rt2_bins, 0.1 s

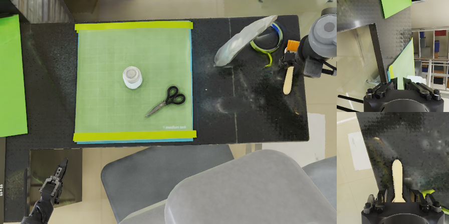R 289 -435 16, -1 0 -100, 56 83 0, 52. L 275 262 60, 73 -60 -34, 26 -22 94, 15. Camera 120 19 1215, 15 -6 -99, -37 -93 0

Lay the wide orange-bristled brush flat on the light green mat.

0 128 128 128 128 128 128 215 128 128 128 128 128 128 212
